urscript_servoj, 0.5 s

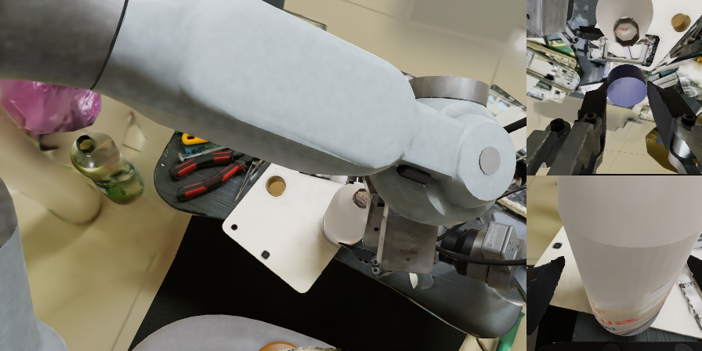R joints -41 33 -16 105 33 -4 -45, 364 -29 389, 11 90 -43, 99 -12 0, 92. L joints 102 81 -90 -113 -26 9 61, 377 -28 568, 29 4 -96, -17 99 -1, 31. Camera 125 37 1235, 29 10 -95, 31 -95 0
servoj([-0.7154, 0.5792, -0.2792, 1.8251, 0.5777, -0.0725, -0.7774]) # right
rq_move(1) # right
servoj([1.7761, 1.4202, -1.5751, -1.9665, -0.4579, 0.1548, 1.0568]) # left
rq_move(170) # left

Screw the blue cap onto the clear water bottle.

servoj([-0.7178, 0.5838, -0.2774, 1.8228, 0.5754, -0.0739, -0.7784]) # right
rq_move(96) # right
rq_move(222) # left
